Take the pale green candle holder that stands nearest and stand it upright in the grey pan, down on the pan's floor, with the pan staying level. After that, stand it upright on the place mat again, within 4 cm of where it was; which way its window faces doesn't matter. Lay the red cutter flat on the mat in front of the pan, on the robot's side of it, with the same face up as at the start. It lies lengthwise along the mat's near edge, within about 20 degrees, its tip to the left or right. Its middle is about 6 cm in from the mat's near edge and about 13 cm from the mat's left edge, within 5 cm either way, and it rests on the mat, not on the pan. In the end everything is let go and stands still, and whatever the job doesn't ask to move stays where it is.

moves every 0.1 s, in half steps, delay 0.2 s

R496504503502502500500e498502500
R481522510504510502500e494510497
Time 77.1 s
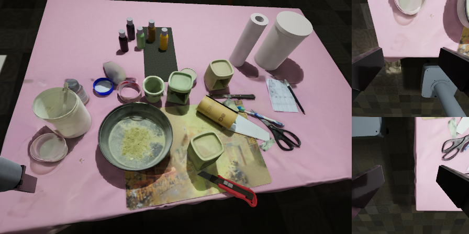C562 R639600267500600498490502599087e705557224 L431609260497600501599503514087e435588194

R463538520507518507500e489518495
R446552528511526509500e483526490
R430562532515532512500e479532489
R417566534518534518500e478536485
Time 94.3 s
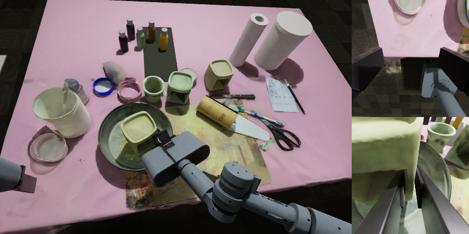C562 R500637307456557569584499554012e618575230 L431609260497600501599503514087e435588194

R498472502
R498474500
R498472500
R500472502
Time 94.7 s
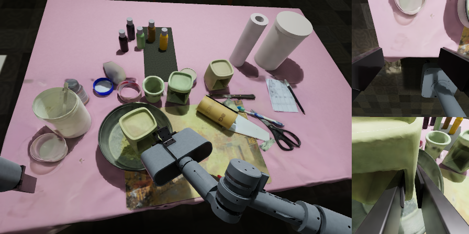C562 R500631307456557569584499554012e619574231 L431609260497600501599503514087e435588194

R498474502
R498476502
R498486502
R500494502
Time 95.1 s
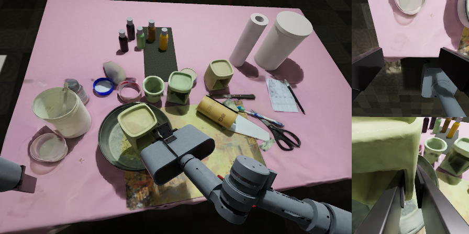C562 R500626307456557569584499554012e620573233 L431609260497600501599503514087e435588194

hold
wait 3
R512502501500502502490e510504499
R550506502498510500490e534510500
R597510500498520498490e561518499
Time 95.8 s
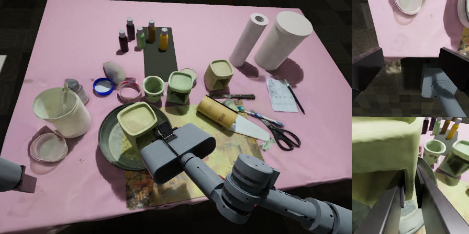C562 R500625307456557570584499554012e621573233 L431609260497600501599503514087e435588194

R630508494500524498490e585522496
R651506488500526498490e599520494
R654502481500528500490e600516490
R642498477502526502490e592512487
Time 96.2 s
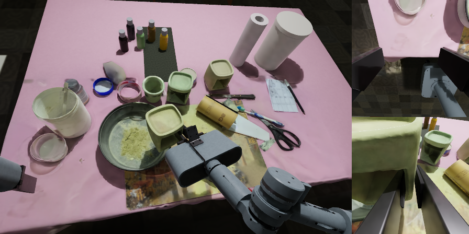C562 R522626306467557575591499541012e634576233 L431609260497600501599503514087e435588194

R614494478502520502490e574506487
R571496483500512500490e545502492
R525500493e517500496
hold
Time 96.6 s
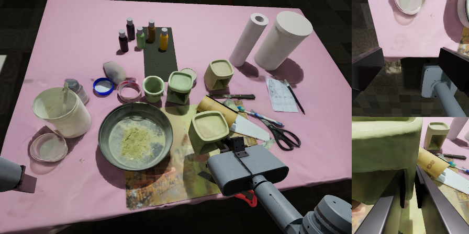C562 R550625301481557580597499524012e651578231 L431609260497600501599503514087e435588194

hold
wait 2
R500508500
R500518500
R500524500
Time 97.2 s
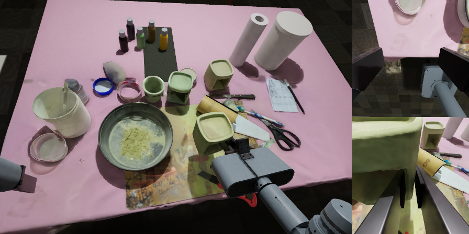C562 R551625301482557580597499523012e653579230 L431609260497600501599503514087e435588194

R500526500
R500528500
R502526500
R502526500
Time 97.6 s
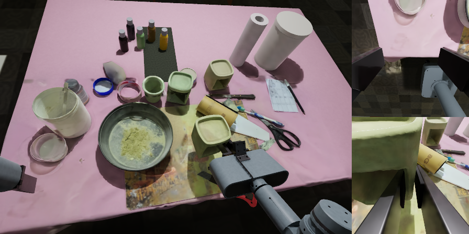C562 R551630301481557580597499523012e653580229 L431609260497600501599503514087e435588194

R500526500
R500526498
R500526498
R500526500
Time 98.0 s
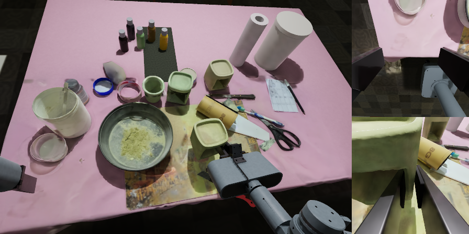C562 R551636301482557580597499523012e652581227 L431609260497600501599503514087e435588194

R500526500
R502526500
R502526498
R500520498
